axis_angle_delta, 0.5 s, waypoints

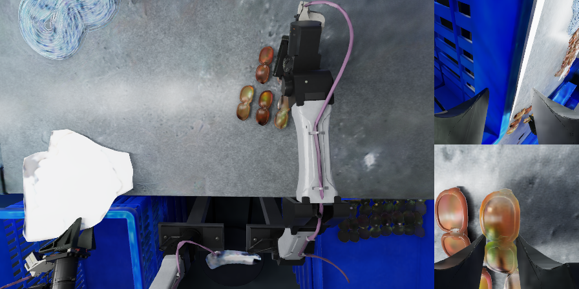R 550 -141 43, 43 -8 -90, -18 -98 0, 34. L 100 449 128, 72 21 -66, 64 17 75, 48. Camera 449 5 761, -17 7 -98, -1 -100 -7

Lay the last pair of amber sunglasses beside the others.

right position: -0.4 0.4 -1.7; rotation: -0.03 0.99 -0.17 1.8; gripper: 0.0
left position: -0.1 0.9 0.6; rotation: 0.88 0.46 -0.10 2.3; gripper: 4.8
